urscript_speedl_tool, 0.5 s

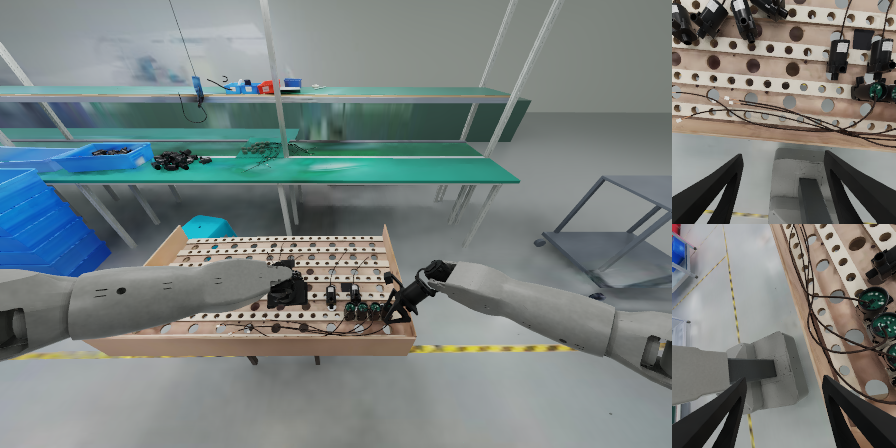R 170 669 350, -68 69 -23, 23 50 84, 65. L -145 632 379, -4 95 31, 100 1 10, 71. Base. Camera 927, 0 64 77, 100 0 0

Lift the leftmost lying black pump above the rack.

speedl(in_tool([0.000, 0.000, 0.000, 0.00, 0.00, 0.00]), a=5) # right
rq_move(68) # right
speedl(in_tool([0.000, 0.000, 0.000, 0.00, 0.00, 0.00]), a=5) # left
rq_move(50) # left
set_base([0.044, -0.023, 0.000])
